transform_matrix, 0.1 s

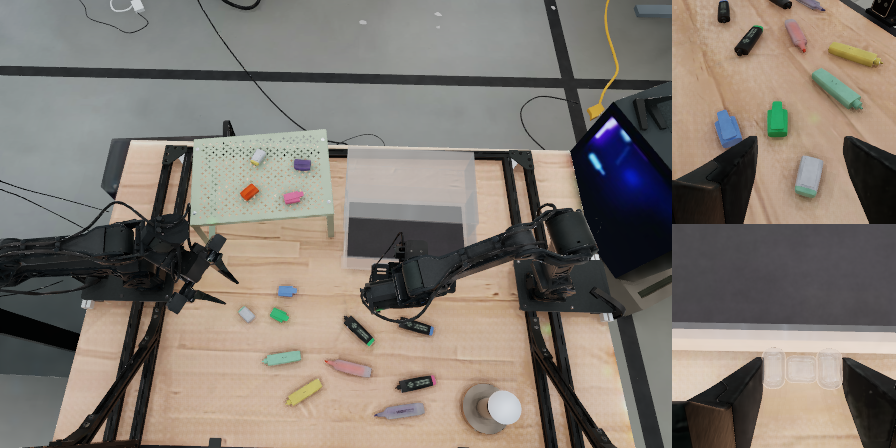R 20 -149 53, 47 -3 -88, -4 -100 2, 41. L -50 253 116, -36 -77 -52, -90 43 -1, 46. Camera -292 5 1032, 40 2 -91, 3 -100 -1
right matrix: 0.883 -0.040 0.467 0.020 -0.027 -0.999 -0.034 -0.149 0.468 0.017 -0.883 0.053; gripper: 0.041
left matrix: -0.233 -0.902 -0.364 -0.050 -0.465 0.432 -0.773 0.253 0.854 -0.011 -0.520 0.116; gripper: 0.046

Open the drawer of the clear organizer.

right matrix: 0.887 -0.042 0.460 -0.020 -0.029 -0.999 -0.035 -0.146 0.461 0.017 -0.887 0.053; gripper: 0.000
left matrix: -0.389 -0.811 -0.437 -0.054 -0.551 0.585 -0.596 0.256 0.739 0.009 -0.674 0.079
